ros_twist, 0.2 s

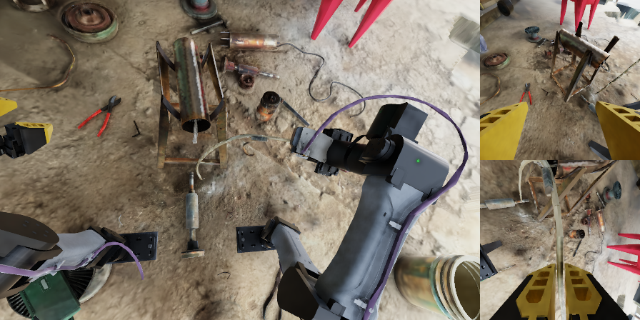R 211 -268 601, 54 20 -82, 84 -25 48, 8. L 277 353 582, 69 -50 -53, -55 -83 6, 91. Camera 18 -3 1025, 34 -19 -92, -6 -98 18

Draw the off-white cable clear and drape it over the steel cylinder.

right_twist: {linear: {x: 0.014, y: 0.167, z: 0.092}, angular: {x: 0.00, y: -0.32, z: 0.34}}
right_gripper: {position: 0.000}
left_twist: {linear: {x: 0.002, y: -0.002, z: 0.001}, angular: {x: 0.00, y: 0.02, z: -0.02}}
left_gripper: {position: 0.093}
